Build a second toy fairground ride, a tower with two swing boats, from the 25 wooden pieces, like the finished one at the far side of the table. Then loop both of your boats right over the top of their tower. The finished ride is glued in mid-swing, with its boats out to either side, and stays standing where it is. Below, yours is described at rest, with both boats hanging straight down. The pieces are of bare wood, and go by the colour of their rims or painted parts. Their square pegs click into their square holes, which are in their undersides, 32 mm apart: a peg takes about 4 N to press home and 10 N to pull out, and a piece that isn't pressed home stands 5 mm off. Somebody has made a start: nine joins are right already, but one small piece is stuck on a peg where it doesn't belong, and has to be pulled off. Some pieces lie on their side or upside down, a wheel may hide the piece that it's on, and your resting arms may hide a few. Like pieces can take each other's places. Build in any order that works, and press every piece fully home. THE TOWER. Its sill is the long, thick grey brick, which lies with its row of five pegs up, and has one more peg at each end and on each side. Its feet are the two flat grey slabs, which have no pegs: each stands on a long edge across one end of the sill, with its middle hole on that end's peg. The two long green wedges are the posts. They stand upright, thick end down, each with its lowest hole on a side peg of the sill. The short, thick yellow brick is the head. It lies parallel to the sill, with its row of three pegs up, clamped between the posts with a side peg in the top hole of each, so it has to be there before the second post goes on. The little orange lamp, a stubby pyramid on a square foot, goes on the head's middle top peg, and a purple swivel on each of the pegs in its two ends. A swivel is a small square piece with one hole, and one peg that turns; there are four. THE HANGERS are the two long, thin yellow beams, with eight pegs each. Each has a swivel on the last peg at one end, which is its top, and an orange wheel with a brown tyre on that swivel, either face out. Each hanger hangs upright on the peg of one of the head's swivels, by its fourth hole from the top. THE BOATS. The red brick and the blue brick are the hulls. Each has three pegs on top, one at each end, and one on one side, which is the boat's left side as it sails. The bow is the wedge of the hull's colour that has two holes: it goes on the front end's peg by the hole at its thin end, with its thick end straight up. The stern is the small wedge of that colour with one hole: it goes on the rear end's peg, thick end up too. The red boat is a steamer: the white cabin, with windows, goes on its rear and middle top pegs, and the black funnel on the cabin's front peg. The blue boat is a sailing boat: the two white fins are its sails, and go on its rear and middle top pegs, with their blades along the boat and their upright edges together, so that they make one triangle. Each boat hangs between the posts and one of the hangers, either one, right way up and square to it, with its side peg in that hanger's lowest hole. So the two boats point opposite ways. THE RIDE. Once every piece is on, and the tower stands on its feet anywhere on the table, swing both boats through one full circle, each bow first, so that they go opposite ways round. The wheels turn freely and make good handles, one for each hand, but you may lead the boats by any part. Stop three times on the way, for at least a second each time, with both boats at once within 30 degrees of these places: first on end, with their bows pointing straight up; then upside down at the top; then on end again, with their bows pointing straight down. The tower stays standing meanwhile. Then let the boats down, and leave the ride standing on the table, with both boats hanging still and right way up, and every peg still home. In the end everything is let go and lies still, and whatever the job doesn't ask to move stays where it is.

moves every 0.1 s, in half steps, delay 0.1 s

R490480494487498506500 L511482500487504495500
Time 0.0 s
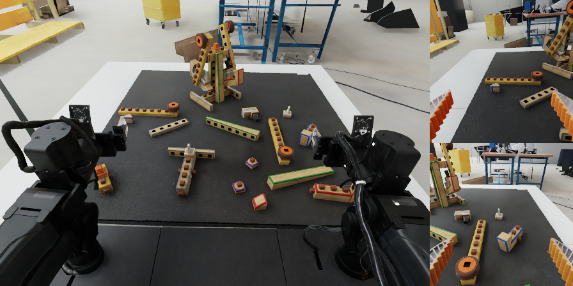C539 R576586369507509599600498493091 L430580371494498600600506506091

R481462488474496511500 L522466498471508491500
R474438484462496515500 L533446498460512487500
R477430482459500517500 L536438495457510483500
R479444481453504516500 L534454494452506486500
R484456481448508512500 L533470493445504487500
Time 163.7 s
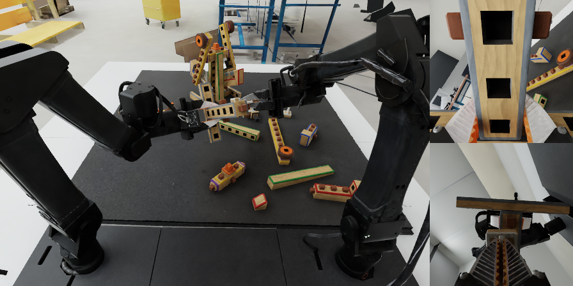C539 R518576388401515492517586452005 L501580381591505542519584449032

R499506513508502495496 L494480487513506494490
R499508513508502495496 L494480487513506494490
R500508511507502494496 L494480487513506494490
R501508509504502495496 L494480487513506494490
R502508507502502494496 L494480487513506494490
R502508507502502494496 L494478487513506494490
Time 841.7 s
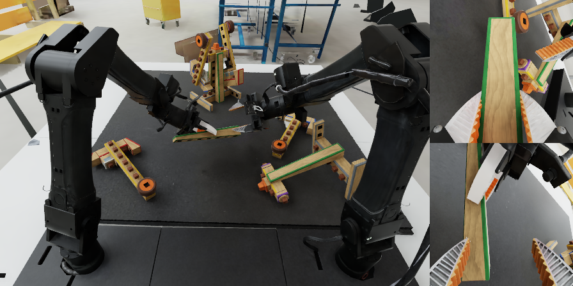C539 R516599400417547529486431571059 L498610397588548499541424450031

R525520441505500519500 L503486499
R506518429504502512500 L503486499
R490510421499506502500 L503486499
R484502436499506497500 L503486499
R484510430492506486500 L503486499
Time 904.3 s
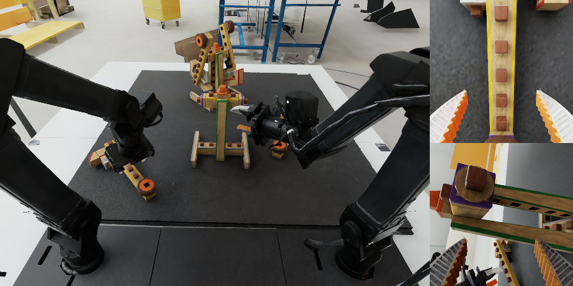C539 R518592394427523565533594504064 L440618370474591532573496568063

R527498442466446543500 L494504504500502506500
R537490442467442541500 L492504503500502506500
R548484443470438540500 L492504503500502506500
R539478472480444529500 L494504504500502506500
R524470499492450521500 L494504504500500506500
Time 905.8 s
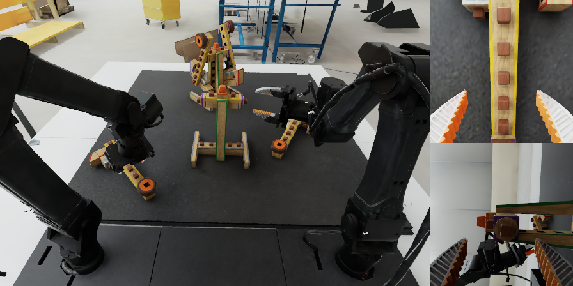C539 R531583403407501536502600502064 L439619370472591532573498568063

R482514502487486499500
R487516499487488501500
R491516496487488501500
R494520493485490501500
R494518493487490499500
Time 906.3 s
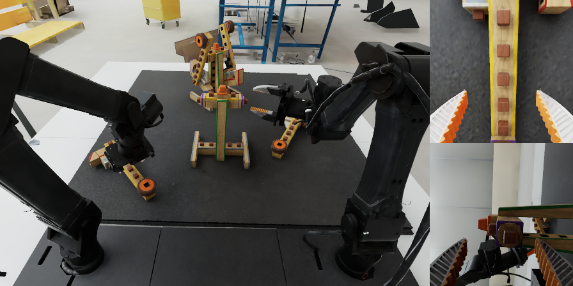C539 R530583404406501534501600502064 L439619371472590532573498569063

R494514493489490500500
R494514493489490500500
R494514493489490500500
R494516493487490499500
R494518493487490499500
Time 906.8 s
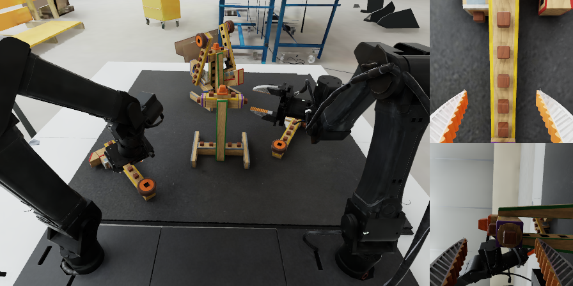C539 R530582404406500534501600502064 L439619371471590533573498569063

R494518493488490498500
R494518493488490498500
R494518493487490499500
R494518493487490499500
R494518493487490499500
R494518493487490499500
R494516493488490498500
R493516491488490498500
R493516491487490499500
R493514491490490498500
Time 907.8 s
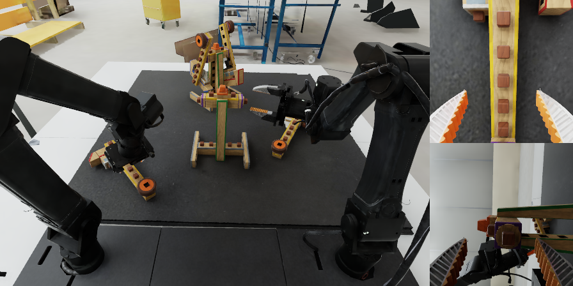C539 R530583405406501534501600501064 L439619371471590533573498568063

R495512490490490498500
R495514490490490498500
R495514490490490498500
R495514492490490498500
R495512492490490498500
R495514492490490498500
R495514490490490498500
R495514490490490498500
R495514490490490498500
R495514490490490498500
R495514490490490498500
R495512490492490499500
R495512492494492500500
R497508492496494500500
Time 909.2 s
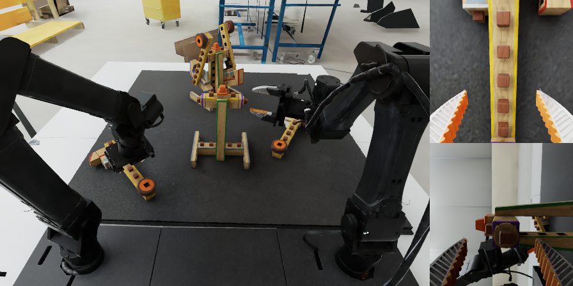C539 R529583404405502533501600499064 L439619371471590533573498568063

R498508495
R498506495
R497506497
R499506497
R499506497
R499506497
R484506498 L496514505
R470508501498496499500 L494526510503498499500
R460506504 L490536515
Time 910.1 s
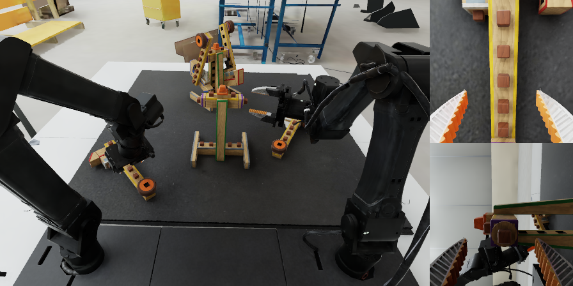C539 R528584404405502531501600498064 L439620371471590532573499568063

R462506509 L490532520
R473508515 L491524524507500498500
R482510519496506499500 L491516522507500498500
R486510520496508499500 L492512521
R486510518496508499500 L490512520
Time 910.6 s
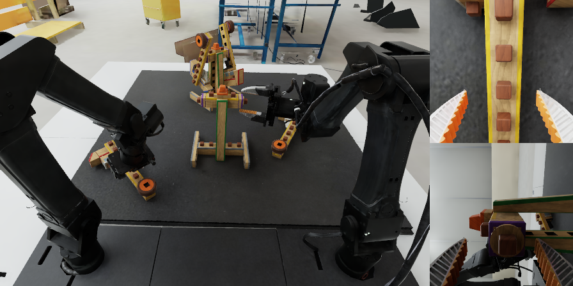C539 R521583403403502526501600499064 L438626372471590532573499568063

R485510518496508499500 L489512517
R487512517496508499500 L490512515
R489510517496508499500 L491510513
R492510516496508499500 L493508512
R496510516496508499500 L492504510
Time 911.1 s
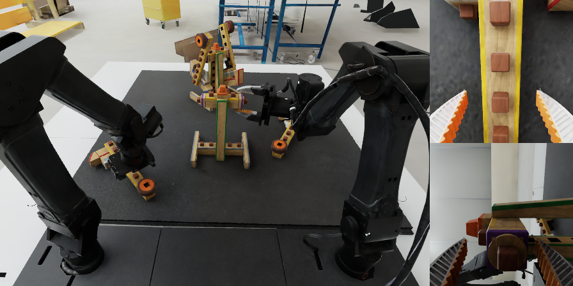C539 R518584404404502526502600499064 L437629373471590533573499568063

R499510513496506499500 L495502509
R501510513496506499500 L493500506
R502510511496506499500 L493500506
R502510511496506499500 L494502504
R501510509498506499500 L494500504
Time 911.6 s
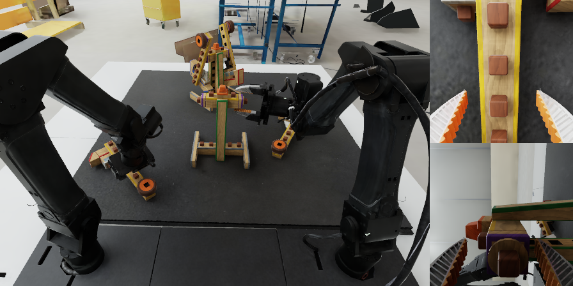C539 R517584405404502526502600499064 L437629374471589534573498568063

R501510509498506499500 L494500504
R501510509498506499500 L494500504
R501508509498506499500 L494500504
R503508510498506499500 L494500504
R503508510498506499500 L497500503
R501508509498506499500 L499500504
R501508509498506499500
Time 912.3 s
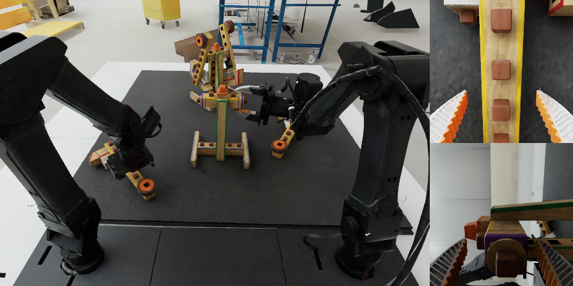C539 R517584405404502526502600498064 L436629374470589534573498569063

R501508509498506499500
R503508510498506499500
R503508510498506499500
R501508509
R502506507
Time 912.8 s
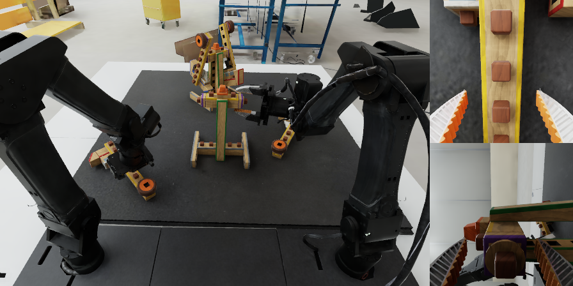C539 R517584405404502527502600498064 L436629374470589534573498569063

R502506507
R502504507
R500506506
R502504507
R500506506
R500504506
R502504507
R502504507
R502504507
R500506506
R502504507
R500504504
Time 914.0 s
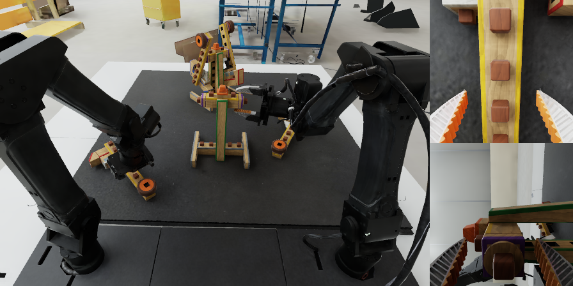C539 R517584405404502528502600498064 L436629374471590534573498569063

R500502504
R500502504
R500502504500502500460 L500500500500500500460
R500502504500502500460 L500500500500500500460
R500502504500502500474 L500500500500500500475
R500502504500502500489 L500500500500500500489
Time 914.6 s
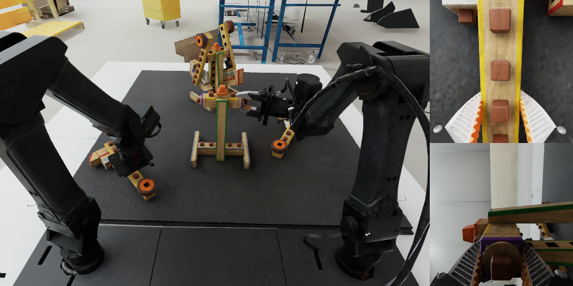C539 R517584406404503528502600498031 L436629374471590534573498569031

R500502504500502500489 L500500500500500500490
R501502503500502500490 L500500500500500500490
R501502503
R501502503
R501502503
R501502503
R501502503
R501502503
R501502503 L501476503
R501502503 L500454504
R501502503 L509424510498498493490
R501502503 L517400513499498487490
L514404514502496488490
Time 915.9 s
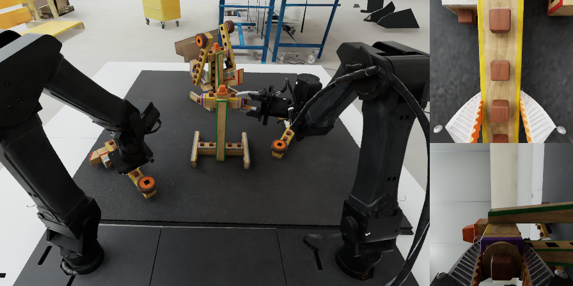C539 R517585406404502528502600497031 L437625375474591532573497568031

L523410507497494480490
L531418497489492472490
L529430496489492472490
L537422497491490467490
L543420493489490462490
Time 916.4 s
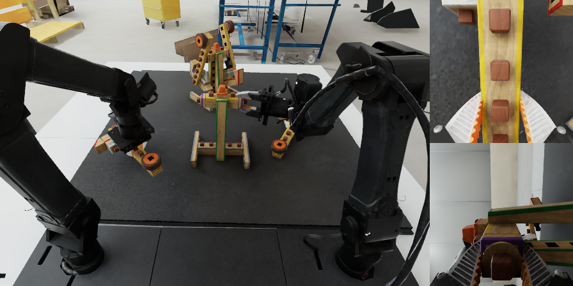C539 R517585406404502528502600498031 L443612379487595529571488570031

L533430491491490469490
L539422494490490464490
L545420489488490459490
L537432488490490466490
L542428491488490463490
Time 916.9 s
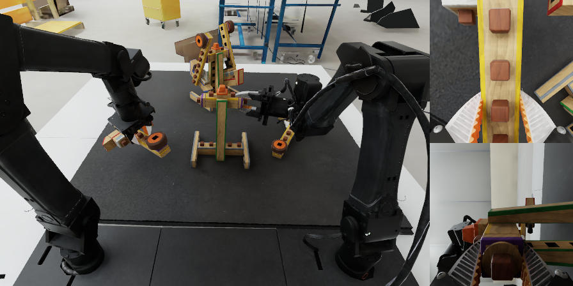C539 R517585406404502528502600498031 L449600381506597524563477574031

L547428484483490459490
L554418489480488452490
L559416493480488447490
L561424491476488446490
L562430490472488444490
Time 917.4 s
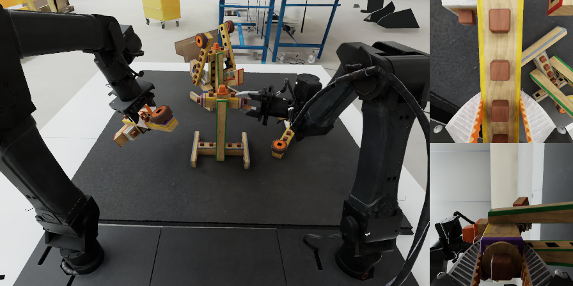C539 R517585406404502528502600498031 L456588383528594519552468579031

L560434493470488444490
L561434498470488444490
L559436503471488442490
L559438508471488442490
L555444513469486441490
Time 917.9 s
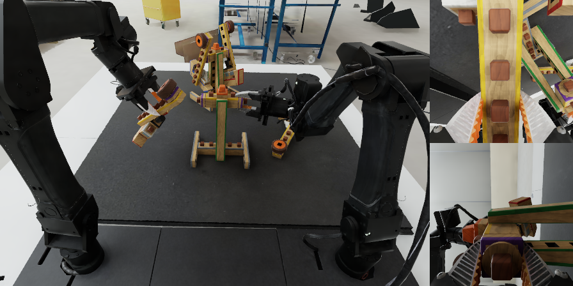C539 R517585406404502528502600498031 L464580386553584509537468587031

L553450518469486441490
L549454523469486441490
L545454528469486441490
L539454528472488444490
L534454528474488445490
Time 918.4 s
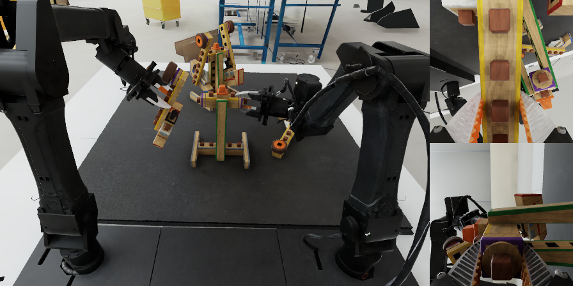C539 R517585406404502528502600498031 L470579394573568502520474595031

L531454525475488448490
L529454526476488450490
L528456528480490452490
L525456531482490452490
L523460535484490453490
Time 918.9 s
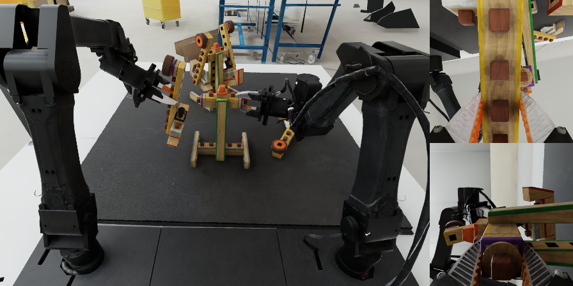C539 R517585406404502528502600498031 L472580400586552500509485598031

L522462538484488453490
L525470529488490459490
L529474520492492465490
L528478511494496470490
L530486501493498474490
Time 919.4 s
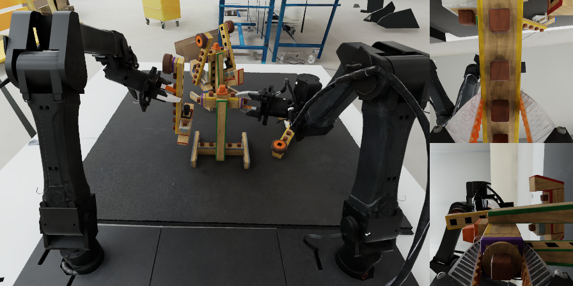C539 R517585406404502528502600498031 L474582406592540503502490599031

L528484500492498476490
L529486496492500476490
L530482494494502476490
L533480493494502476490
L533480491494504476490
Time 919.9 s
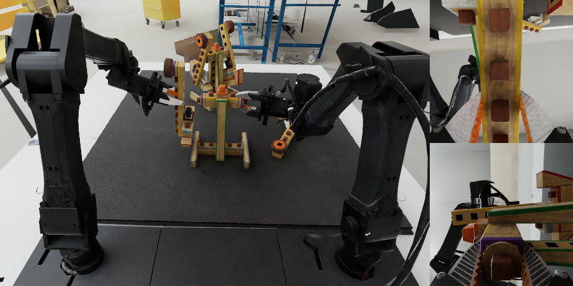C539 R517585406404502528502600498031 L474585407593537505498491600031

L530476488493504478490
L528468489495506479490
L524468488495506479490
L525468486495506481490
L525470486495506481490
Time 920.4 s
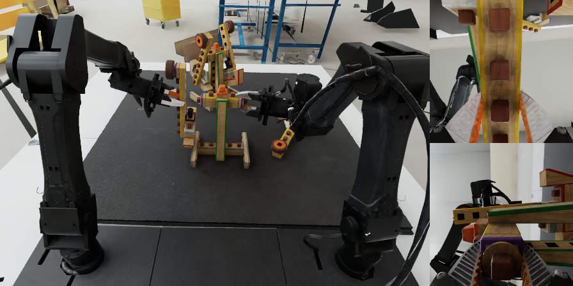C539 R517585406404502528502600498031 L475586408593536506497491600031

L525470486495506481490
L525470486495506481490
L525470486495506481490
L525470486495506481490
L520472486494504483490
L514476491495502485490
L507482494498502489490
L504484495499500491490
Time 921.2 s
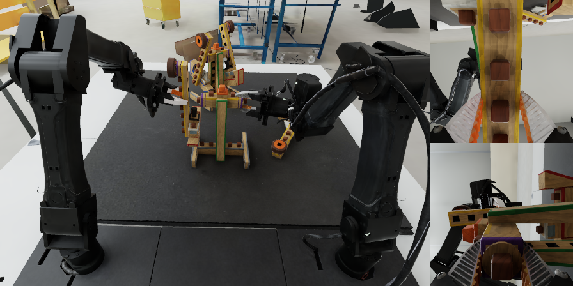C539 R517585406404502528502600498031 L478584407595531503499494600031

L501486496501500492490
L501486496500500494490
L501484496500500494490
L501484496500500494490
L501484496500502494490
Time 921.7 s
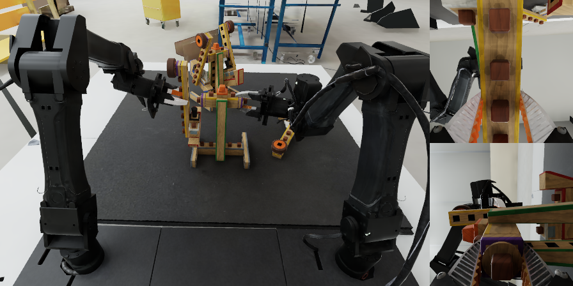C539 R517585406404502528502600498031 L478584407595530503498494600031

L501484496500502494490
L501484496500502494490
L501484496500500494490
L501484496500500494490
L501484496500502494490
L501484496500502494490
L501484496500502494490
L501484496500502494490
L501484496500500494490
L501484496500500494490
L501484496500500494490
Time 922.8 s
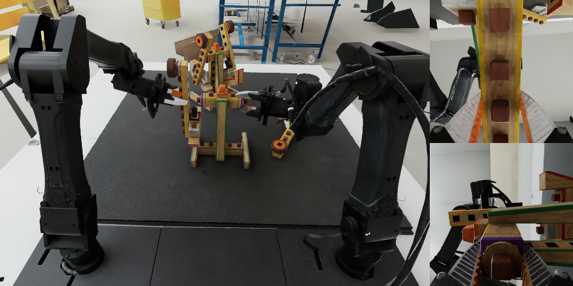C539 R517585406404502528502600498031 L478584407595530503498494600031

L501484496500502494490
L501484496500502494490
L501484496500502494490
L501484496500502494490
L501484496500502494490
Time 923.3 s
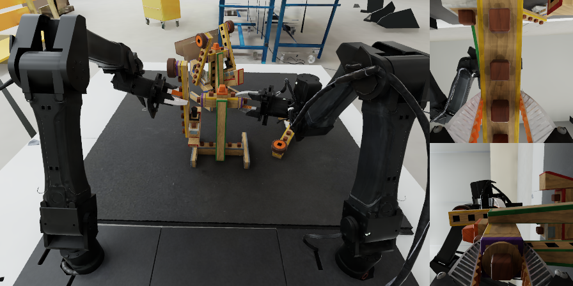C539 R517585406404502528502600498031 L478584407595530503498494600031

L501484496500502494490
L501484496500500494490
L501486496
L501488498
L501490498
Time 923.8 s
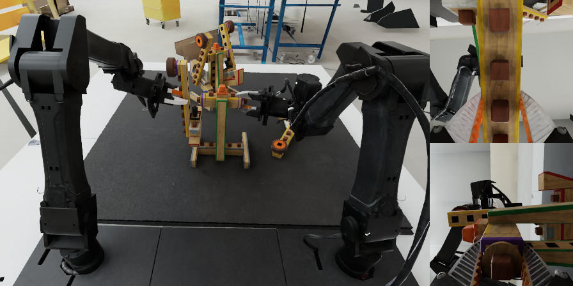C539 R517585406404502529502600498031 L478584406596529503499494600031

L501490498
L501490498
L501490498
L501490498
L501490498
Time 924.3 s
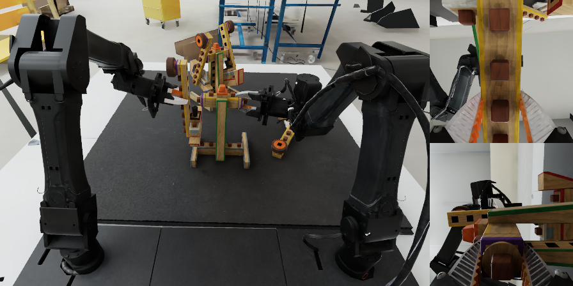C539 R517585406404502529502600498031 L478584406596529503499494600031

L501492498
L501492498
L499492497
L499494497
L499494497
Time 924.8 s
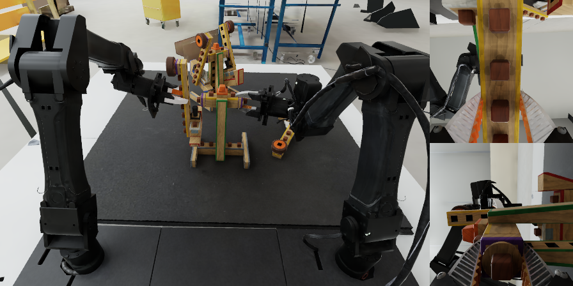C539 R517585406404502529502600498031 L478583406596528503498496600031

L499494497
L499494497
L499494497
L499494497
L500492500
L500490500
L499490502
L500490500
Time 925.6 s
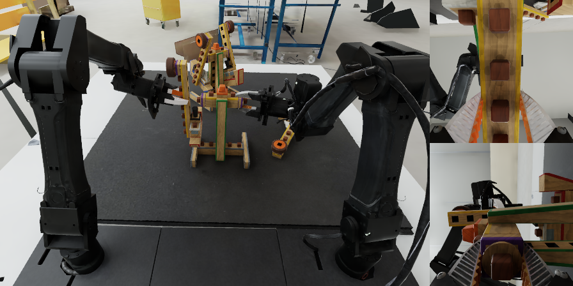C539 R517585406404502529502600498031 L478584406596528503498496600031

L500492500
L500492500
L500492500
L500492500
L500492500
L500492500
L500494500
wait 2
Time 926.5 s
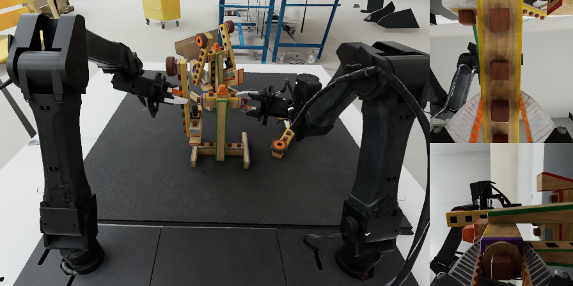C539 R517585406404502529502600498031 L478583406596528503498494600031

hold
L505506498500502500490
L510512497
L510514497
L514512497
L518506498
L519502501
L519498501
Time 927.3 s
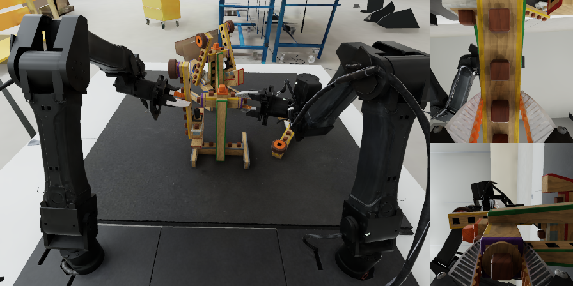C539 R517585406404502529502600498031 L480585405596528502499495600031

L518498503
L518500503
L514502503
L509502504
L504502506
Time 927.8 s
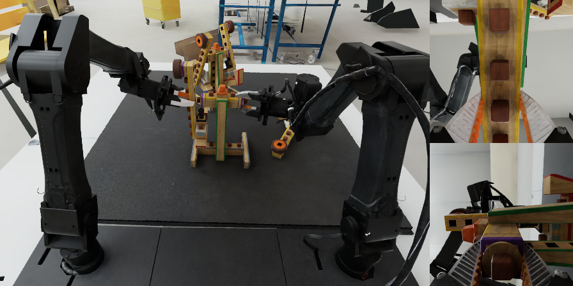C539 R517585406404502529502600498031 L483584405596527502499496600031

L502502505
L503502503
L501502503
L501504503
L501504503
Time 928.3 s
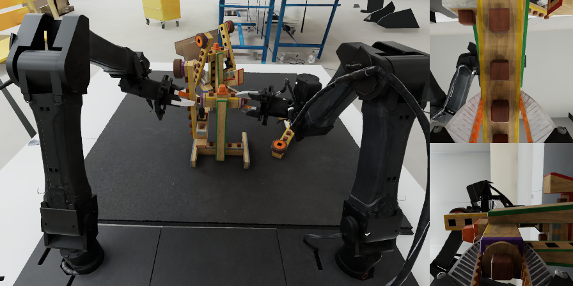C539 R517585406404502529502600498031 L483584405596527502499496600031

L501504503
L501504503
L501504503
hold
L502504501
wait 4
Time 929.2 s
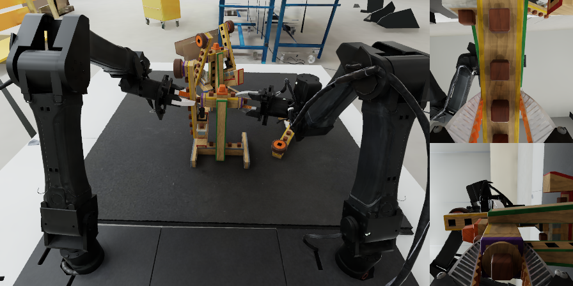C539 R517585406404502529502600498031 L484584405596527502499495600031

R498502499 L505502498500502500490
R497502497 L510500495
R495502496 L515498495501504498490
R495504496498498499490 L517496494
R495504496 L517496494
R496504494 L517496494
R494504493 L517496494501506498490
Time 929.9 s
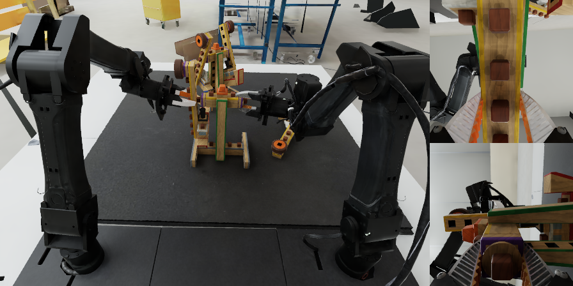C539 R517585406404502529502600498031 L484584405596527502499495600031

R494504493 L516496493501506498490
R496504494 L516496493501506498490
R496504494 L516496493501506498490
R494504493 L517496494501506498490
R494504493 L517496494501506498490
R494504493 L517496494501506498490
R494504493 L516496493501506498490
R494504493 L516496493501506498490
R492506493 L513498499504504500490
R490508492 L510498506508504501490
R490508492496496499490 L510498506508504501490
R488510491496496499490 L509500510510502502490
R487512491494494498490 L507500516511500504490
R487512491494494498490 L506500517511500504490
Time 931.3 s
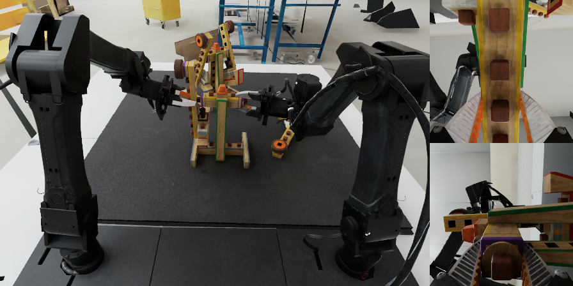C539 R517585406404502529502600498031 L484584405596527502499494600031

R485512488494494498490 L505500515509500504490
R487512489494494498490 L506500513507502503490
R489512489494494498490 L502500511506500502490
R488512491494496498490 L497500514
R489512489494496498490 L498500512
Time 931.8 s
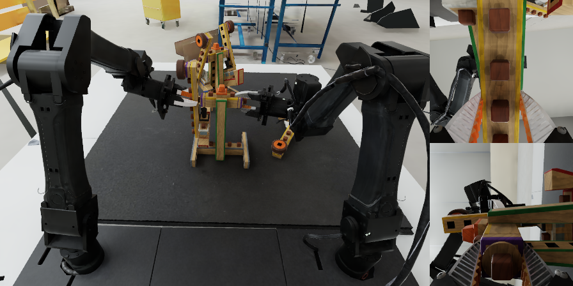C539 R517585406404502529502600498031 L485585406596528502500491600031

R489512489494496498490 L498500512
R489512489494496498490 L498500512
R489512489494496498490 L498500512
R489512489494496498490 L499498513
R489512489494494498490 L498498512
R489512489494496498490 L498498512
R489512489494494498490 L498500512
R489512489494494498490 L498498512
R489512489494496498490 L498500512
R489512489494496498490 L498498512
R489512489494494498490 L498498512
R489512489494494498490 L498500512
R489512489494496498490 L498498512
R489512489494496498490 L498500512
R489512489494494498490 L498498512
R489512489494494498490 L498498512
R489512489494494498490 L498500512
R489512489494494498490 L498500512
R489512489494496498490 L498498512
R489512489494494498490 L498498512
R482506485494492500490 L506496507504502500490
R477500481496488500490 L514494503503504499490
R474496477496486500490 L517492500503506497490
R474494477496486500490 L516492502501504496490
R471490474497484501490 L520490499501506496490
R468488473497482501490 L525490497500508494490
R465484469499480502490 L528488494500508494490
R462480466499478502490 L531486491499510491490
R464478467499478502490 L529486492499510491490
R464478467499478502490 L529486492501510492490
R464478467499478502490 L527486491501510492490
